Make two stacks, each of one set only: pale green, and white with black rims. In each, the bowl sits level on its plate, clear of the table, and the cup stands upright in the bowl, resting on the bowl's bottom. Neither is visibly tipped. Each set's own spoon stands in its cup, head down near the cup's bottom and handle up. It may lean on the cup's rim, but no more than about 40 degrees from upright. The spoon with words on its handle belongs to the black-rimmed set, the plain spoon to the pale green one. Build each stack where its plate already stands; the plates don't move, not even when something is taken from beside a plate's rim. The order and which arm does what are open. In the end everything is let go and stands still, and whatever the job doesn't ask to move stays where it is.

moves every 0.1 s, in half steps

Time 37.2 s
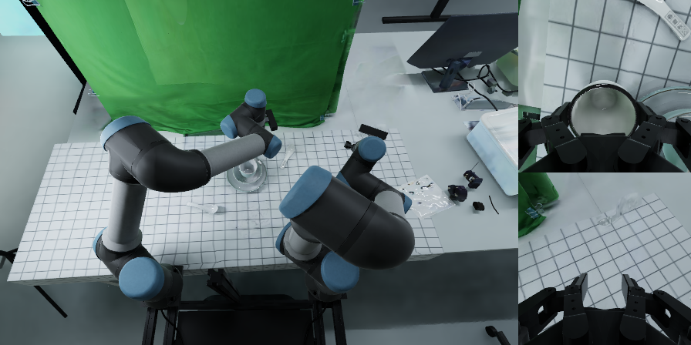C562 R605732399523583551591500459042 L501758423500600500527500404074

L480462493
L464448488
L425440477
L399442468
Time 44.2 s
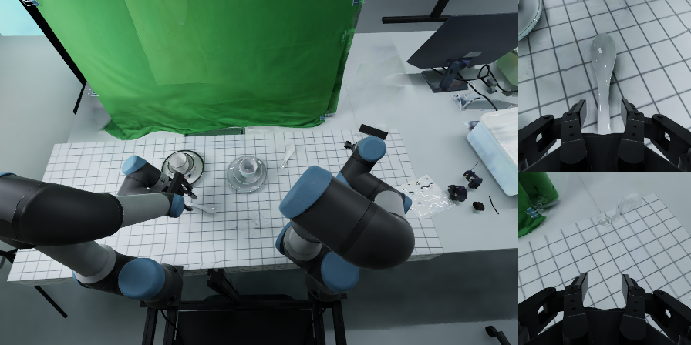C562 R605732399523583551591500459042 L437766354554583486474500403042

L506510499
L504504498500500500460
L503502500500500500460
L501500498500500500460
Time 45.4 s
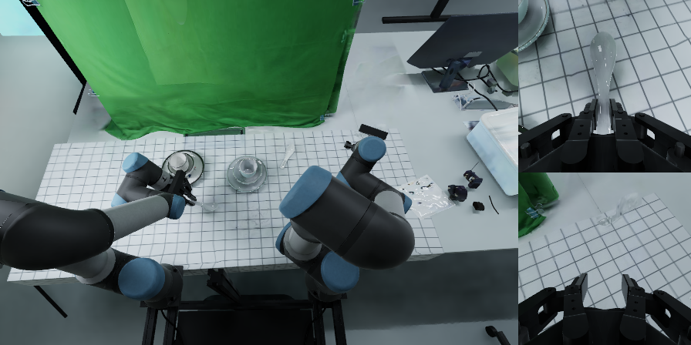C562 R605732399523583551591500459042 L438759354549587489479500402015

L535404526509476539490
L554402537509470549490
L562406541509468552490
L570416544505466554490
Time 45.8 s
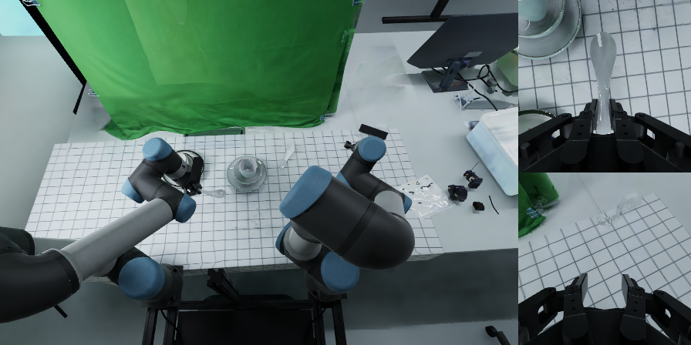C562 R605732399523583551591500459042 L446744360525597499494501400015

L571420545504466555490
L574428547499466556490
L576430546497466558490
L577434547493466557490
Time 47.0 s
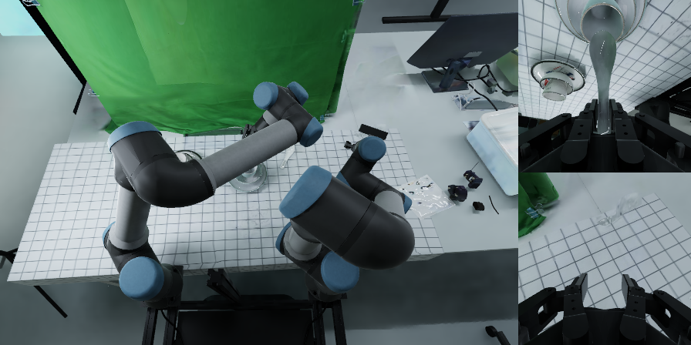C562 R605732399523583551591500459042 L489716385439573470548504412015

L517532510495492511490
L502522501496496505490
L502510501
L499500502
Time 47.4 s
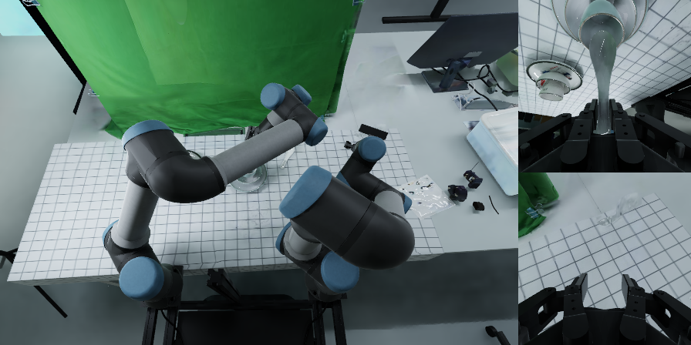C562 R605732399523583551591500459042 L491720386436569466551504414015

hold
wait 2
L497512500501498498490
L493524500501494496490
L490550500502492494490
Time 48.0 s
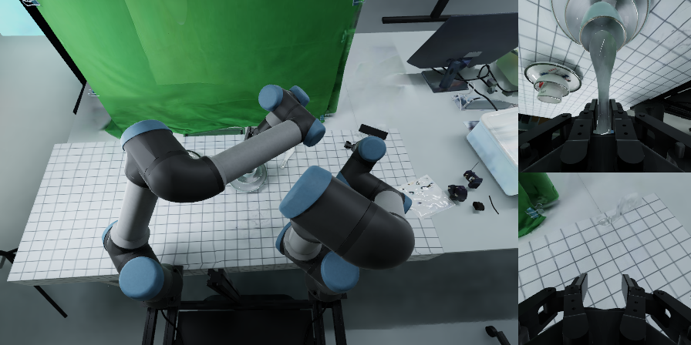C562 R605732399523583551591500459042 L490723386438570465553504415015

L490568500502492494490
L493572502
L496564502
L499546502
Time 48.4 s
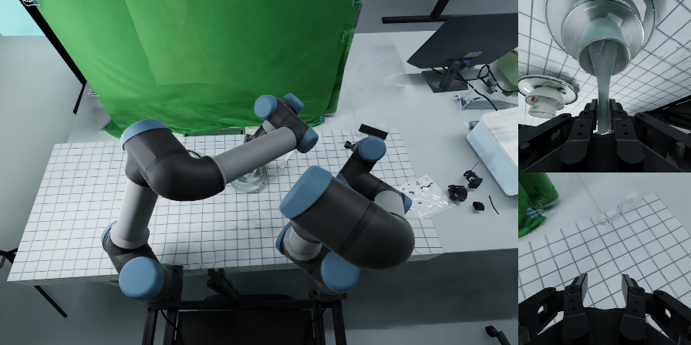C562 R605732399523583551591500459042 L489735387441572464555504417015

L497534500
L497520500
L497514500
L500508500499500502517
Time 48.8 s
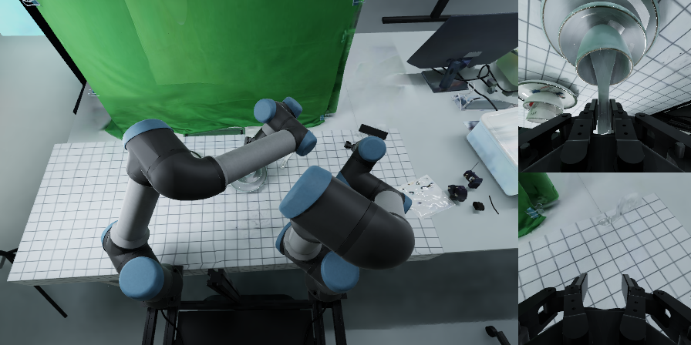C562 R605732399523583551591500459042 L489738387441572464555504417015

L500506500499500502517
L500504500500500500517
L498502499500500500510
hold
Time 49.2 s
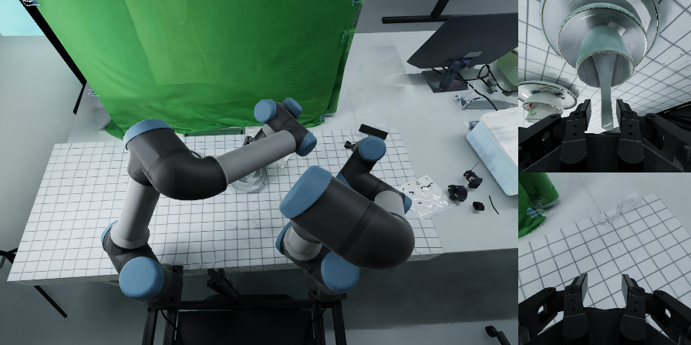C562 R605732399523583551591500459042 L489739387440572464555504417032

hold
hold
R494512501 L505490504
R486522502 L510480507
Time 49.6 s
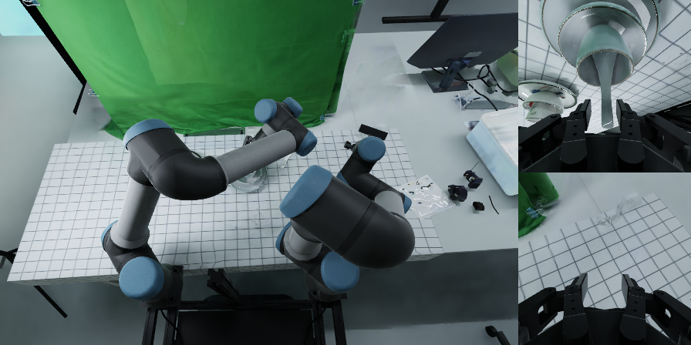C562 R605733399523583551591500459042 L489738387440572464555504417032

R453538503 L501458498502500497500
R422544505 L491444488505500494500
R384546506 L454442458507500488500
R368542507 L426452436510500483500
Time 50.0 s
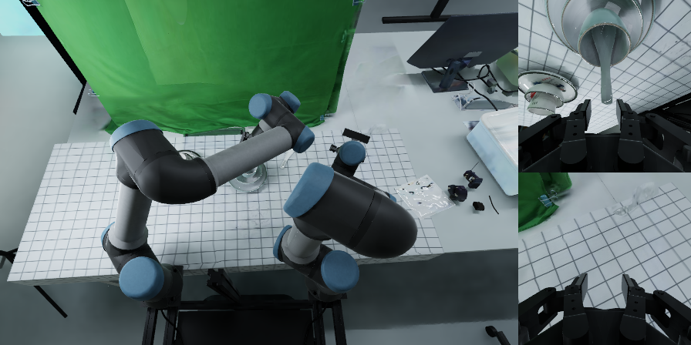C562 R593739400523583551591500459042 L487730385443574465555504417032

R355536508 L398468413515500476500
R354534507 L393480406517500473500
R352532508 L389494404520498470500
R352532508 L388498405520498470500
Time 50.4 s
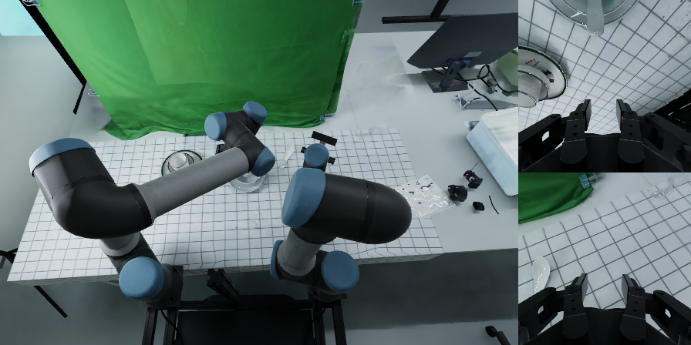C562 R567745401523583551591500459042 L468726368456586473556503417032

R354534509 L388504405521498468500
R357538509502498501500 L388506405518500469500
R380546508 L388510405517500470500
R400550508 L387510404516500472500
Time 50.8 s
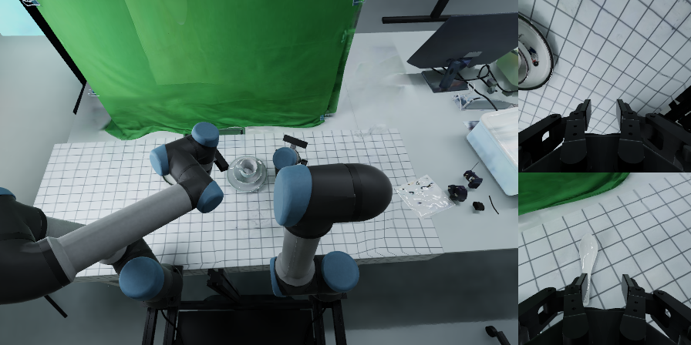C562 R539754403522583551591501459042 L445727349476596485557502418032

R441546506 L398514413515500476500
R466536505 L408518422513500479500
R492520501 L439520448509500487500
R494508501 L460520466506500492500
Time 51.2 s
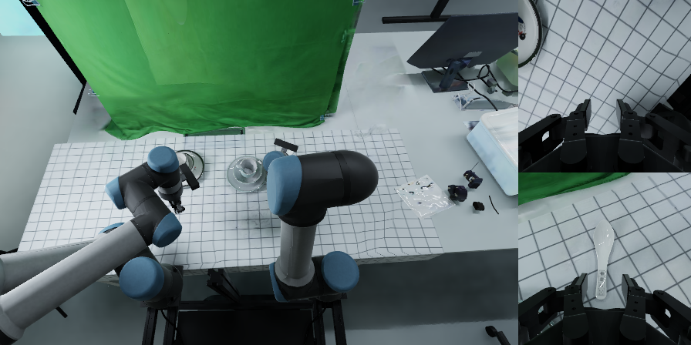C562 R534759403522583551591501459042 L430731336487599492557501418032

L485512487
L494506495
hold
hold
R498510506500502500500
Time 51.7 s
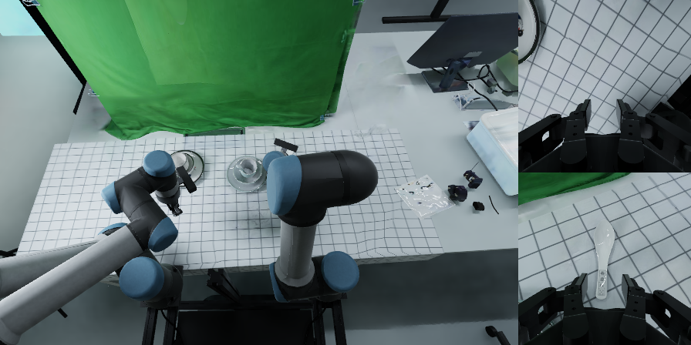C562 R533759403522583551591501459042 L428732335488599493557501418032

R498520513498504499500
R499534519
R503540520
R505536514
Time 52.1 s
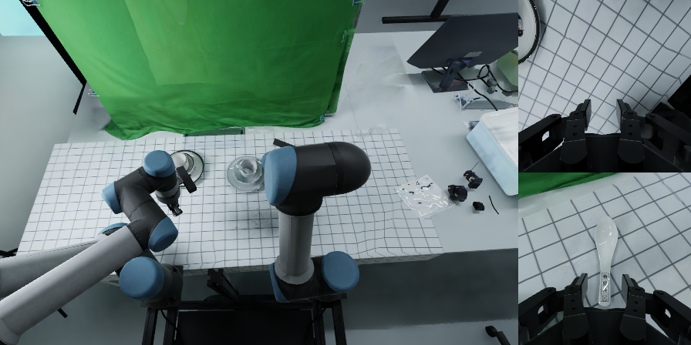C562 R533765406524583550591500458042 L428732335488599493557501418032

R505526511
R502514507
R502510504
R502506501500500500460
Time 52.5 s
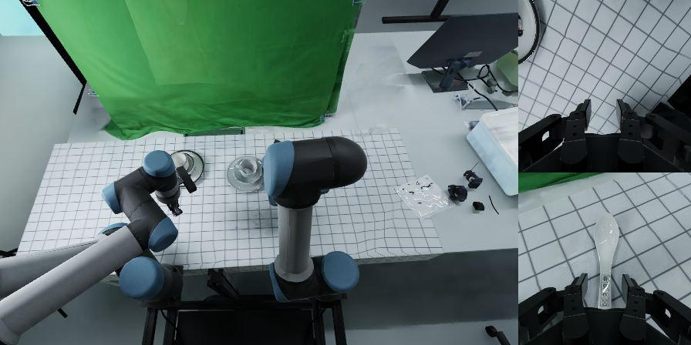C562 R534768407524583550591500458041 L428732335488599493557501418032

R502504501500500500460
R500502500500500500460
R500500500500500500476
R500500500500500500486
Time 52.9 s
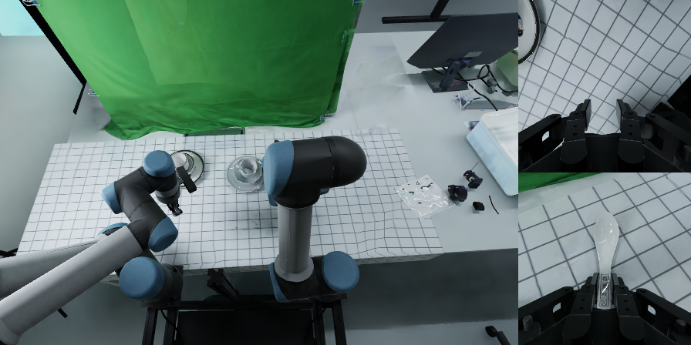C562 R534768407524583550591500458014 L428732335488599493557501418032

R502500501500500500486
R500490500500500500486
R500478500
R491452498496502502490
R483432500491504506490
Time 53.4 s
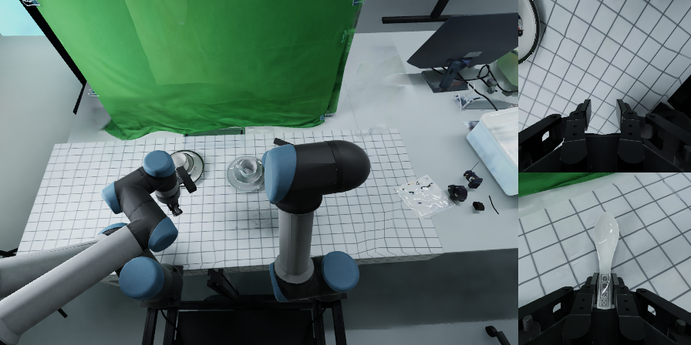C562 R533764407524584548590499457014 L428732335488599493557501418032

R449412495483506510490
R424406492476506512490
R392410488471508516490
R382420485467510518490
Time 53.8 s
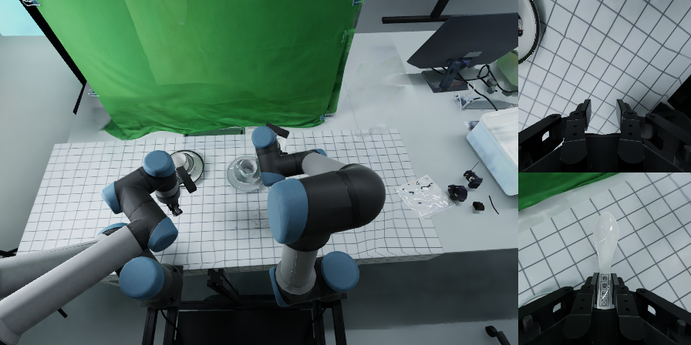C562 R522750406519591536589499454014 L428732335488599493557501418032

R370436484466512520490
R370442484465510521490
R369452483463510523490
R369456483462510524490
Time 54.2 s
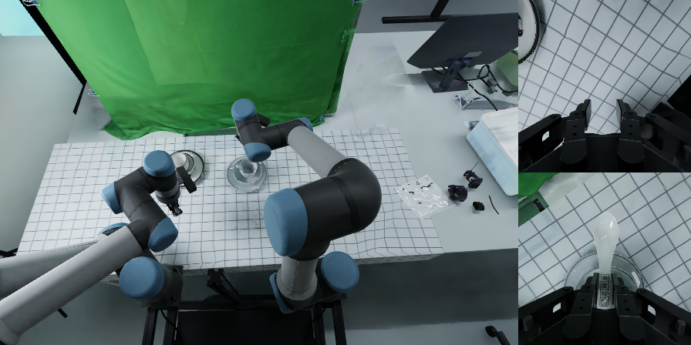C562 R495738402507599509585499447014 L428732335488599493557501418032

R367462482462512524490
R367462482462512524490
R367462482461512526490
R367462482461512526490
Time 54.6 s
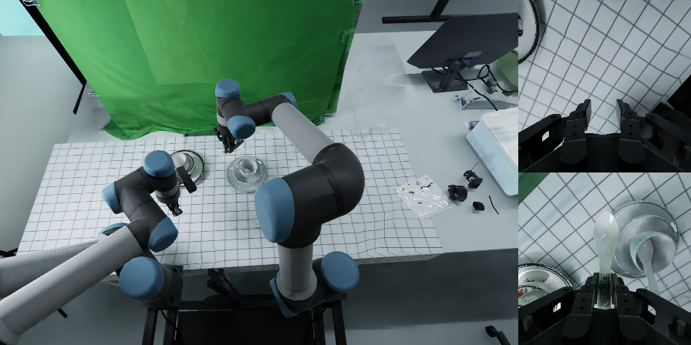C562 R471731399490598485581499441014 L428732335488599493557501418032

R367462482463512527490
R367460482465512527490
R365462481467510528490
R364464482468510526490
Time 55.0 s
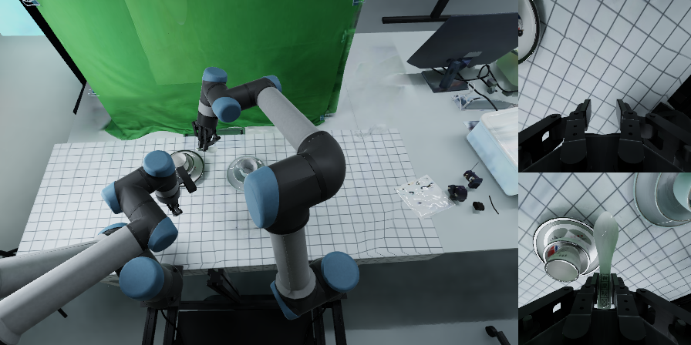C562 R447724396472590466577499436014 L428732335488599493557501418032

R360468481468510526490
R359472483469510525490
R371488482475508521490
R385500485481506516490
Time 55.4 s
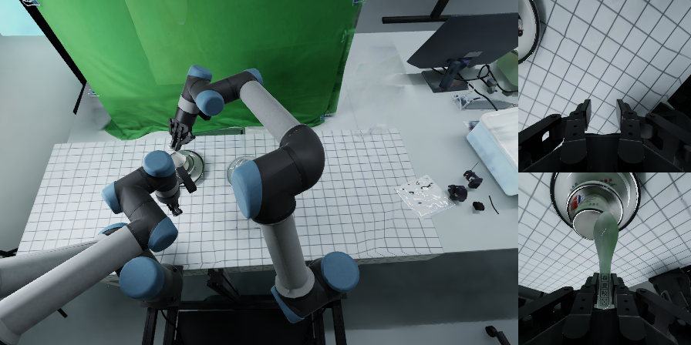C562 R423720393457577453573499432014 L428732335488599493557501418032

R427516488487504511490
R458524494492502507490
R488520496
R494510498
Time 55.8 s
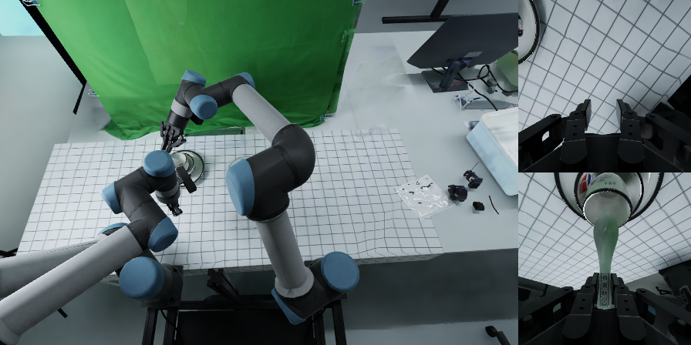C562 R415723393453573450572499431014 L428732335488599493557501418032

hold
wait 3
R500514497
R500526497
R501554498
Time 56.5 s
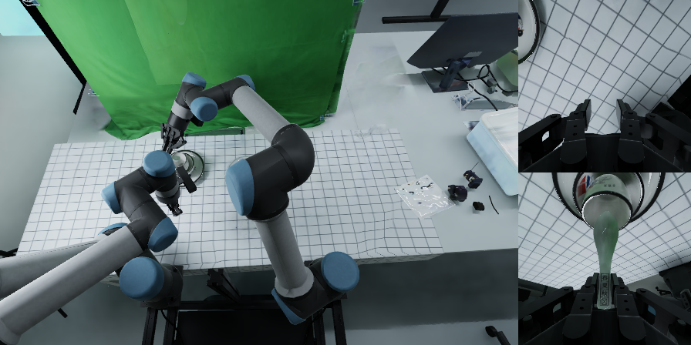C562 R415726392453573450572499431014 L428732335488599493557501418032

R503572500
R503576500
R504564501
R504546501
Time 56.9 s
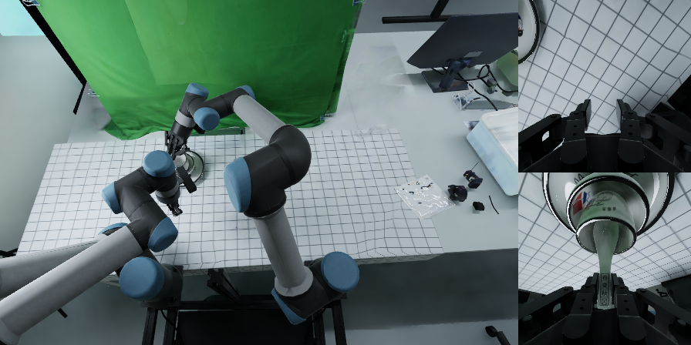C562 R415738392453573450572499431014 L428732335488599493557501418032

R504534501
R502520501
R502514501
R502508501500502500518
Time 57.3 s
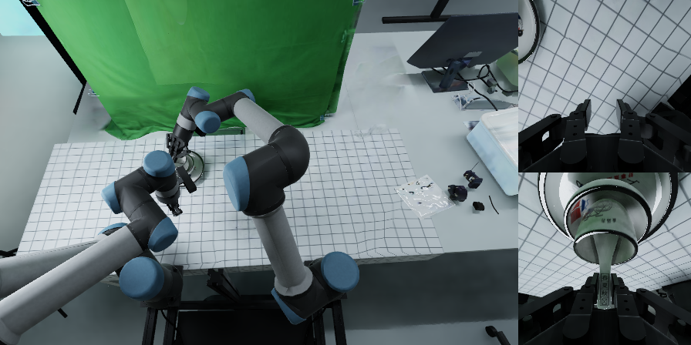C562 R415742392453573450572499431014 L428732335488599493557501418032

R503504500500502500518
R502502501500502500518
R502498501500500500508
hold
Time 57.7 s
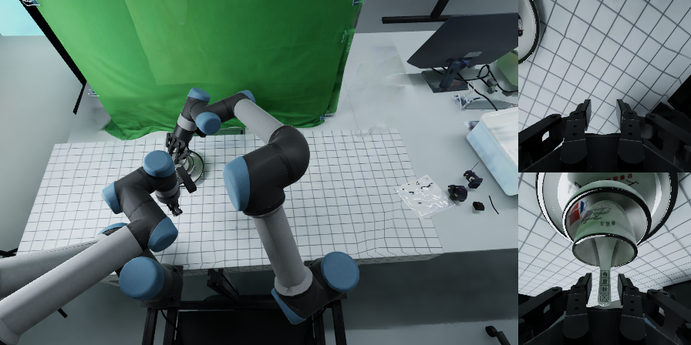C562 R416742392453573450572498430032 L428732335488599493557501418032

hold
R504488505
R508478509
R511448513
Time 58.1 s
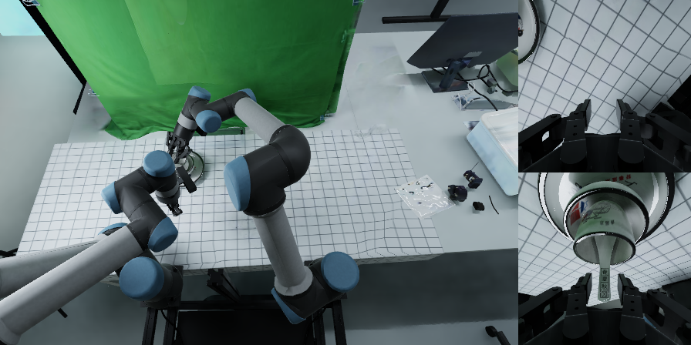C562 R416740393453573450571498430032 L428732335488599493557501418032

R512424514
R522404524
R534402535
R531422535
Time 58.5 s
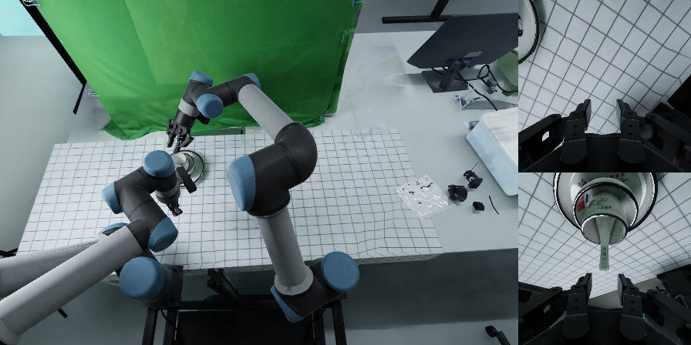C562 R421725397453573450571498430032 L428732335488599493557501418032

R523446527
R509474512
R504486505
R500494500
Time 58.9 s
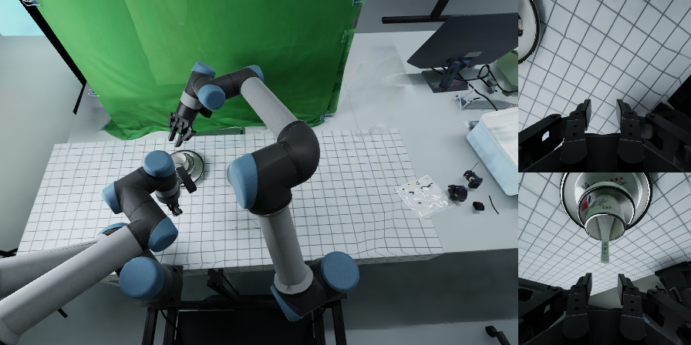C562 R423721400453573450571498430032 L428732335488599493557501418032

R500494500
R500494500
hold
hold
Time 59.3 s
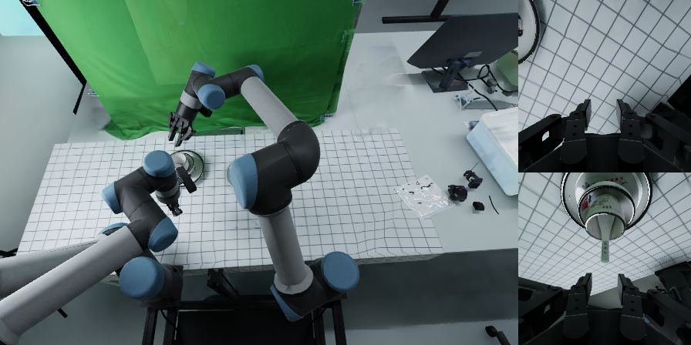C562 R423720400453573450571498430032 L428732335488599493557501418032

hold
hold
hold
hold
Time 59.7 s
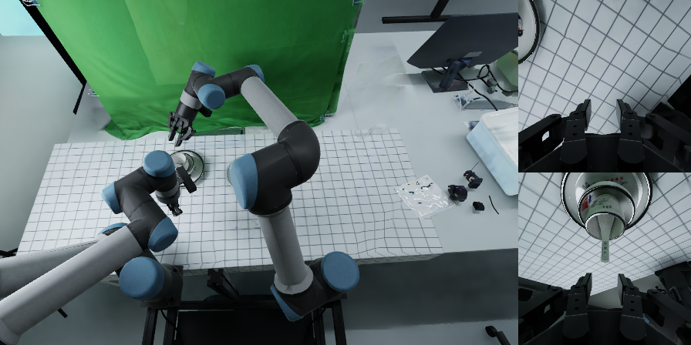C562 R423720400453573450572498430032 L428732335488599493557501418032

hold
hold
hold
hold
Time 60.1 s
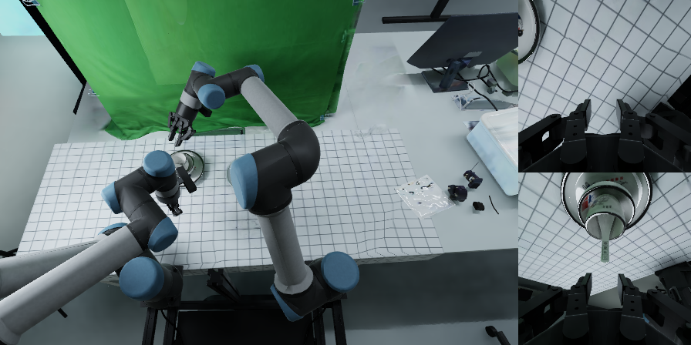C562 R423720400453573450572499430032 L428732335488599493557501418032

hold
hold
hold
hold
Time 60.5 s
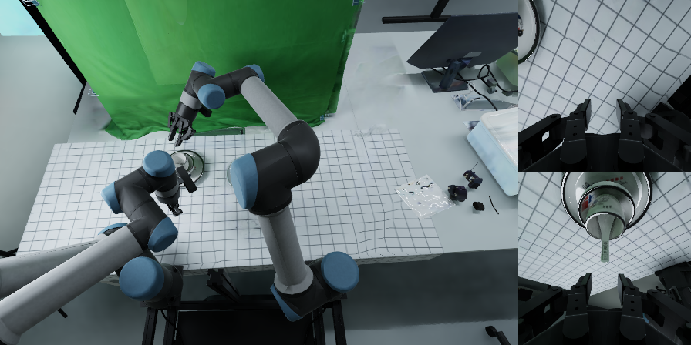C562 R423720400453573450572499430032 L428732335488599493557501418032

done
